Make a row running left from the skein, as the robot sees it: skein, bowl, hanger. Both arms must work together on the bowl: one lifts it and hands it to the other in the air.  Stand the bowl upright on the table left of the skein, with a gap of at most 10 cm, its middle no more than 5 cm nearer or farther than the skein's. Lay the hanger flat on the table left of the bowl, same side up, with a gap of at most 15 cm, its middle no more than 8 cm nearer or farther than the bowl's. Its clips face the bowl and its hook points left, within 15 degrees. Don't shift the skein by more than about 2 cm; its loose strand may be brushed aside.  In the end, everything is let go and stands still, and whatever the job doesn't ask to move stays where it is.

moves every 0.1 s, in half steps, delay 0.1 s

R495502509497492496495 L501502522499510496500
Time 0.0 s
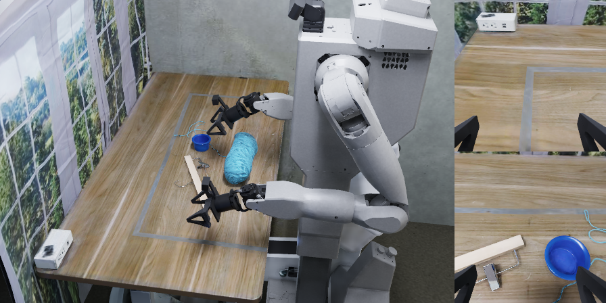C534 R483785709419558511514501599089e631778716 L470791587408538511512499599089e628778573

R489506512495484495495 L502500544499520494500
R483506527497478492490 L501500564497530490490
R480506531495474491493e468458630 L497498569494534489491
R485502522497482492500e474458615 L494494545497524494500
R485504524497478492492e469446623 L494492543495524497494
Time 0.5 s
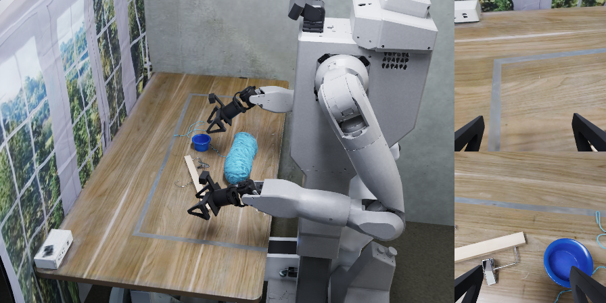C534 R481787713423563497500505600078e628774730 L471794600416546529532499595079e624779566

R482506529497474490492e463436628 L498500559495530493494
R485504524499480492500e468442605 L501502552495524493500
R482504527499478490493e461432608 L494494541494522497494
R480504529499472490493 L498498555493530493494
R483502527499480494500e462430590 L501498552495526495500
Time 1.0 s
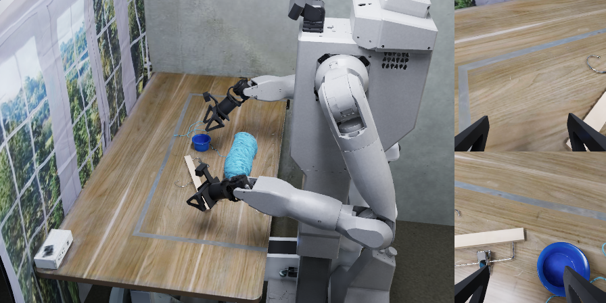C534 R478789717430569481483509598065e621762754 L472795613427553544551499586069e614780557

R482502533501482492493e456422591 L490492542494522497494
R484506529498474488493 L494498555491528493494
R483498523499480494500 L499498551493524495500
R477498538503484495493e456432559 L489492540492522499494
R481504523499478492493e448426560 L495500551489528495494
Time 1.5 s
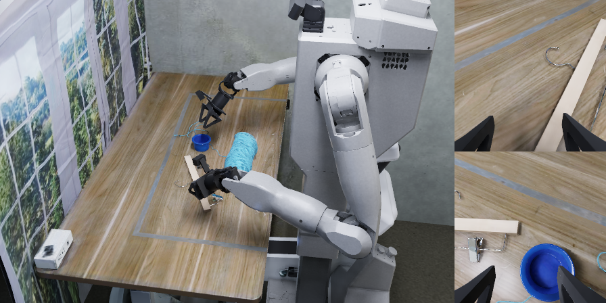C534 R474790724440574470467512594054e611746772 L473797627442560556569499572060e599782549

R492506515499480490500e455434551 L501500550493526495500e427498468
R474496544505482493495e451442541 L487494540494522499500e421496471
R471498538501476494495 L491504550490528497500
R479504523499482494500 L499506549491524495500
R477510525501484494500 L485500540492522499493
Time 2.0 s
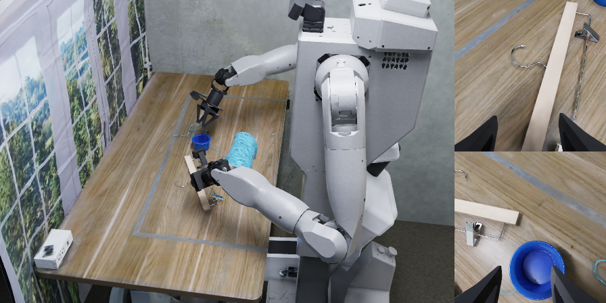C534 R472793728453578459452516586044e601734781 L475800641461567563584498554055e582781542

R481512521501480494500e455480510 L488506544492524499493
R480512519499482496500e457480510 L497512549492524497500
R477504525502486498500 L488508532492516501500
R477500523502490500496 L489506524494514503500
R483504508500490500500 L495508521496512501500
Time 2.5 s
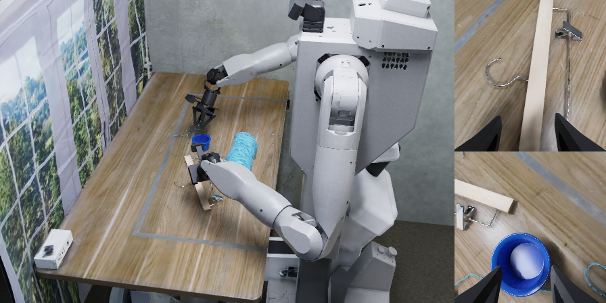C534 R470798733465581454441519578043e593731782 L474803651474572564592499538048e567780543

R492510501500492498500 L497504519498510500500
R494510497500494498500 L496502515498508500500
R495508495498494498500 L496500513498508502500
R494506497498494498500e482494502 L496502513498506502500
R492508499e482492502 L498502512498506500500
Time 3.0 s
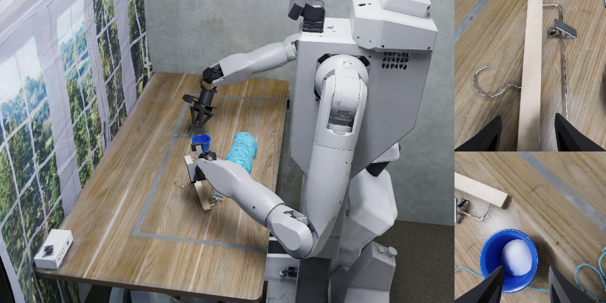C534 R468800735469583453437520575040e589731782 L474806655479574564595500531048e561779543

R492502499498494500500 L500502514498508500500
R492496503 L499498510
R494496501 L497494505
R497500494 L498494502
R501502494 L498494502
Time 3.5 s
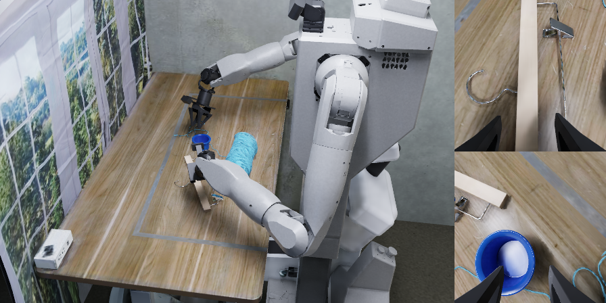C534 R467801736471582451435520573040e586730782 L474807657482575564596500528048e558778544

R501500494 L498494502
R501500496
R501502496
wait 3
R495526493500500500495 L496526513
R490554487500500500495 L492554527
R492546487 L495544521
R495538480 L503534520
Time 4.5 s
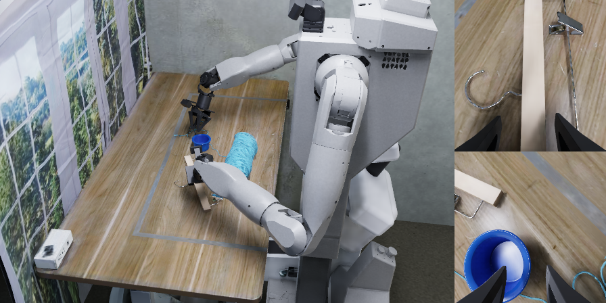C534 R467807735471583451435520573035e585733781 L472813659482575564596500527048e557779546

R494536483 L498532514
R495538491 L497538506
R498536488 L501534504
R499520490500500500464 L503518504500502498460
R497506496500500500464 L503506504500500500460
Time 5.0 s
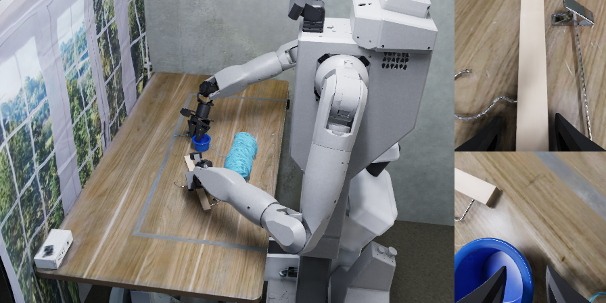C534 R466814732471582451435520573028e584738777 L472820661482575564596500527041e558780549

R498502500500500500479 L503502504500500500467
R498500502502502500488 L500502502500500500473
R498502502502502500488 L500500502500500500473
R498502502500500500488 L502502502500500500473
R494476503 L498482500
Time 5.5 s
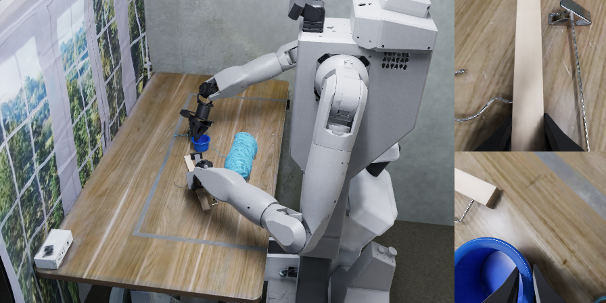C534 R465815731471582451435520573012e583738777 L472821662482575564596500527028e558780549

R492454503 L494464499
R488428504 L487442496
R481402507 L480422499
R483430508 L479444495
R493470505 L487474496
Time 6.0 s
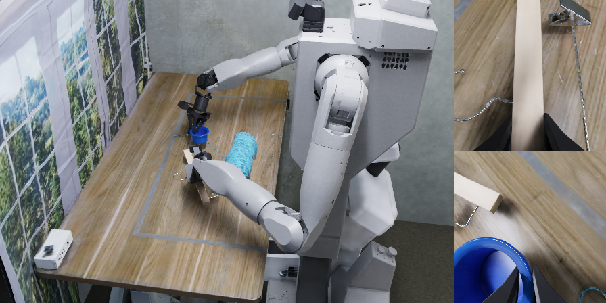C534 R463802732471582451435520573012e583735779 L471811662482575564596500527028e555779549

L500496498
R507508495 L504502499
R506504497
hold
hold
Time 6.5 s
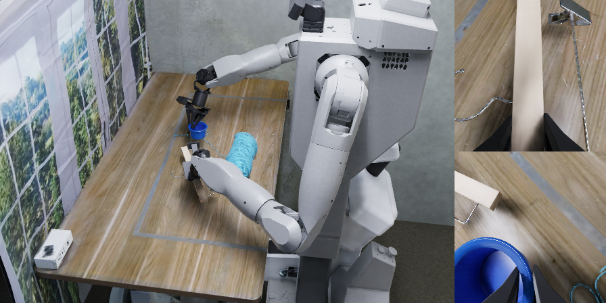C534 R463800732471582451434520573012e583733780 L470809662482575564596501527028e555779549

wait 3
L507498477500490500490
L514498456500478500490
L525504436500470498490
L537512434499470496490
L536512451499476496490
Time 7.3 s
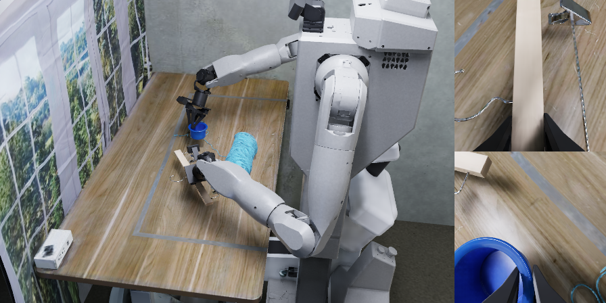C534 R463800732471582451434520573012e583733780 L470808652471574560591501542028e565780546

L534508451500476498490
Re497488506 L528502442502472498490
Re495486507 L523498450502476500490
L532510453499476496490
R489488508 L535510449501472496490
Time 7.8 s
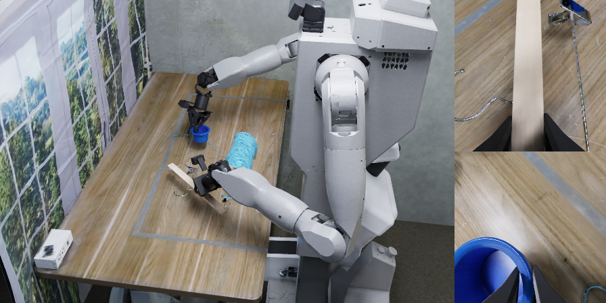C534 R465802731473582450435523572012e583732780 L476808636458575551579501562028e585782545

R493494505 L522500453502474500490
L530508453502474498490
R504504497 L533508447502472498490
L523502450500474498490
R500496488 L528510454499476496490
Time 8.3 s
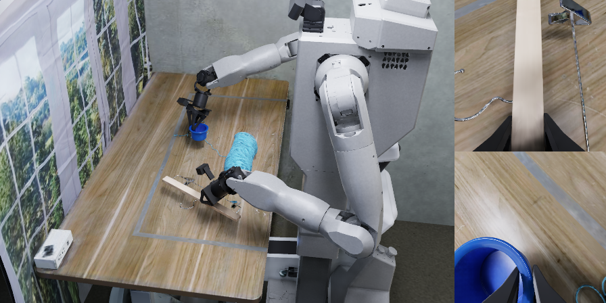C534 R464801731472582451435521573012e582732781 L481809621446575540561502579028e605781550

R501494476e492490503 L529510448502472498490e570488527
R502494473e492490503 L519504449500474500490
R502488467500496500490 L528510452502474498490
R497484462 L529510448502472498490
R499488462 L519504451500474500490
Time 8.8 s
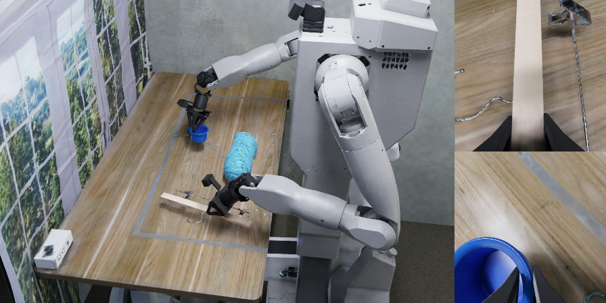C534 R464800727472583451434520573012e581731781 L486810608439575527542501591028e620778557

R502492455498496500490 L526512452502474498490
R505494449 L525512446502470500490
R504494455 L519506449500474502490
R505494449498496498490e486500498 L522530467502482498490e534486526
R504494445e481500497 L517550473502484498490
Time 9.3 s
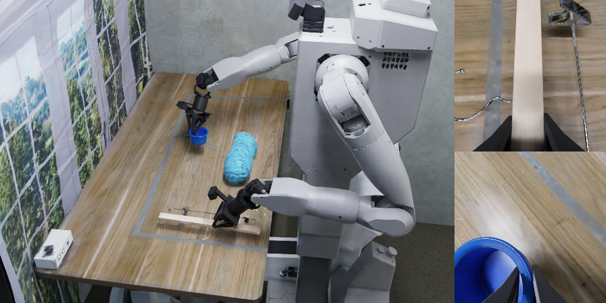C534 R464798718472582451433520572012e580732780 L491812594435575512520501598028e632775568

R504486439500494500490 L507548479500490500490
R499482437 L507542491
R503488435 L505522503500500498521
R509494432498496498490 L500506502500500500521
R513496432498494498490e477506491 L500502502498500500519
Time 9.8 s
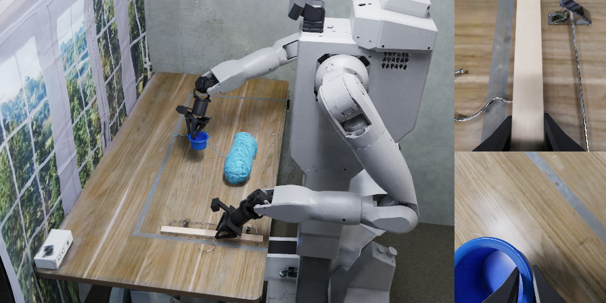C534 R465796705473583451431519570012e576734778 L492821591434575509514500599036e635773569

R509496434e475502491 L502504502
R505490437498494500490 L502476502e498500488
R498484440 L502448502e498500486
R505492437500496500490 L499432522501512504506
R513498436500494500490e474506487 L499436536501522510506
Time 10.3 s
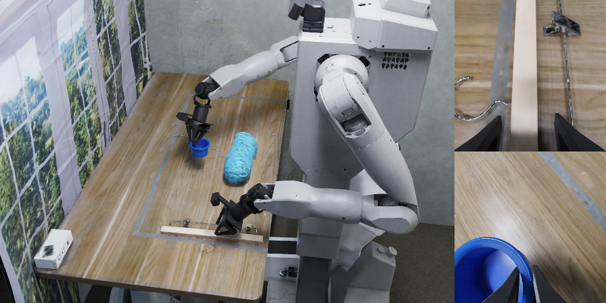C534 R466795691475583450429519568012e572737775 L492813592434574510515500599049e635773567

R510498452e477492497 L502462528501518508500
R506492457 L504480530499522508507
R494484454499498504490 L504486546501530510507
R506494439 L507484562504538514534e470488403
R518500425497494496490e465504483 L501482552502536514531e462488404
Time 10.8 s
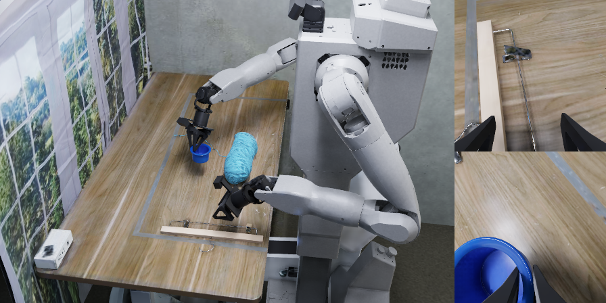C534 R468794680475583450428518567012e567738773 L492804604432567528536499593065e632772555

R518502427498494498490e462498485 L501480554504538514518
R509494434498494500490 L500478557506538515500
R494482440 L500480555506536513500
R505490435498494500490 L502482556506536511500
R517498431500494498490e459498481 L498480555508536513500
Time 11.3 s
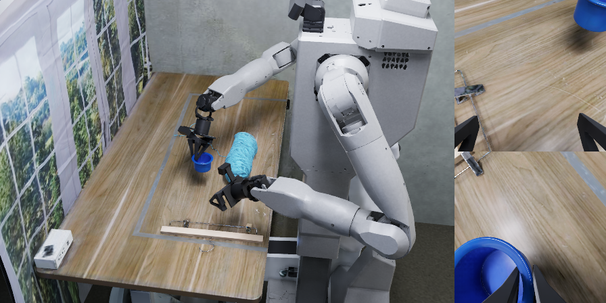C534 R470795665477582448426519564012e561740769 L494798619437556554565499576089e622770537

R517500435500494498490e456488486 L495480549508532511500
R502488457 L496490529503520508500
R486480472499498506490 L487496524501510504500
R497492476e474480500 L486500528502506502500
R507500477e472472504 L488502528502506500500
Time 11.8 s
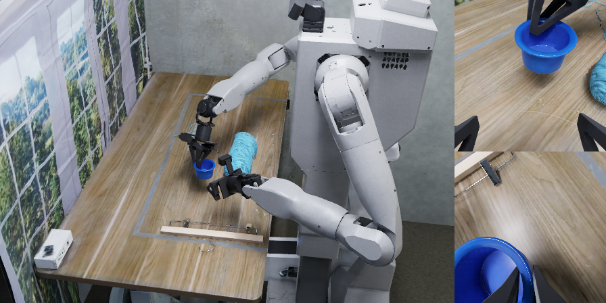C534 R473796654479583448424519563012e553740766 L493795630447549569579500561089e611771531

R505494479 L485498520
R488484488 L488498518500502502500
R496492486e476476501 L492500517
R506500483e472470504 L492502513500504500500
R500492486 L492502513
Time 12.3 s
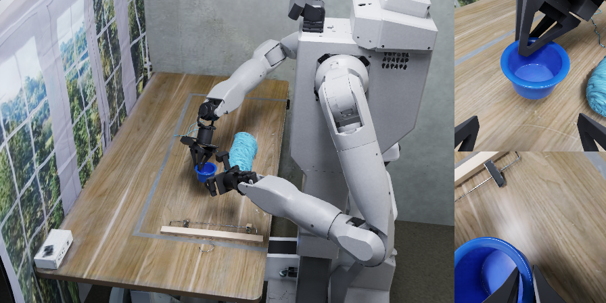C534 R475797651480583448424521562012e549736766 L490794634448548571581500559089e607773533

R486484490 L490502514
R496492488 L495502511500502500500
R505500489e482480500 L497502506
R505502491e482478502 L498504500
R497492496 L500504498
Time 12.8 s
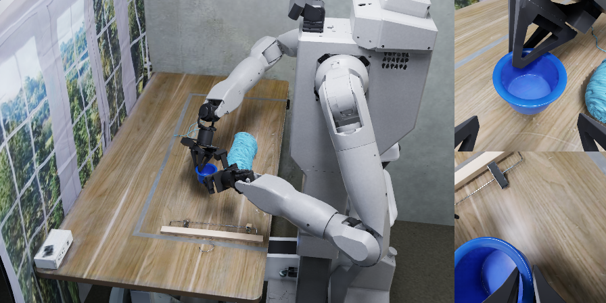C534 R475797650480583448424521562012e546732766 L489793636449547572582500558089e604774534

R490486497 L500504498
R497496496 L500504500
R504502497 L500504500
R506504497
hold
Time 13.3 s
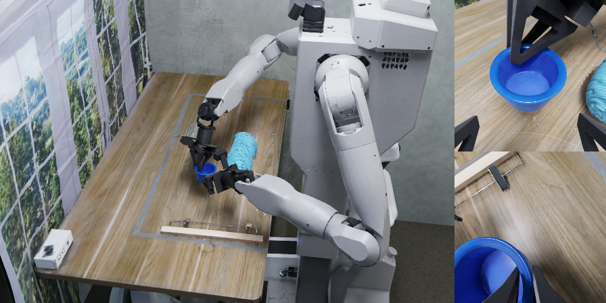C534 R474795650479583448424520562012e545731767 L489794636449547572582500558089e604775534

hold
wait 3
L488500518
L478500533
L471496538
L472492532
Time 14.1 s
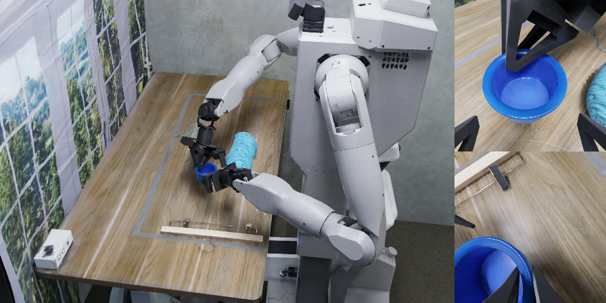C534 R474795649479583448424520562012e545731766 L487795640450548572582500557089e602776536

L477496523
L488498514
L489498512
L489500512
L490500514
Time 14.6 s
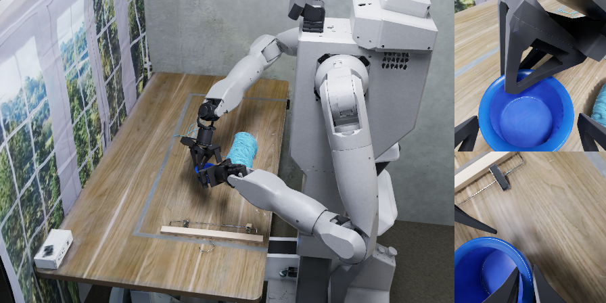C534 R474795649479583448424520562012e545731766 L483794645450547572582500557089e597779541

L490498514
L490498514
L489500512
L491498507
L495498505500498500460
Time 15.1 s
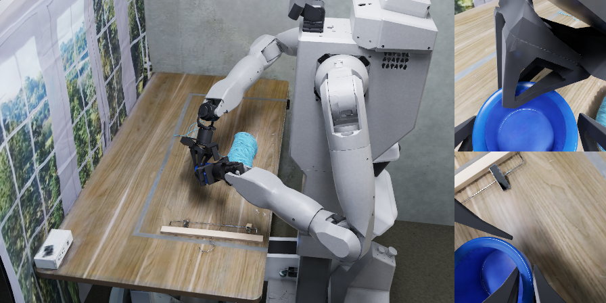C534 R474795649479583448424520562012e545731766 L481794648450547572582500557089e595781544

L498500502500498500460
L500500502500500500460
L500500500500500500460
L500500502500500500460
hold
